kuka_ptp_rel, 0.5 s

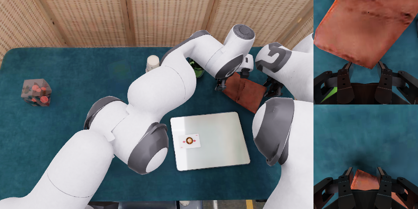R joints -3 39 -17 -102 19 138 15, 618 -450 49, -1 3 -100, -100 1 1, 45. L joints -31 66 -13 -52 13 117 4, 626 -235 48, 0 -2 -100, -100 1 0, 46. Camera 147 -22 891, 38 5 -92, 12 -99 -1

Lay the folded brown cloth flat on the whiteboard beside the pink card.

R: PTP_REL {A1 1.84, A2 -9.29, A3 -0.95, A4 -15.75, A5 0.04, A6 6.85, A7 0.79}
R: GRIP(45.3)
L: PTP_REL {A1 1.98, A2 -13.65, A3 -1.10, A4 -25.04, A5 0.54, A6 11.31, A7 -1.02}
L: GRIP(45.7)
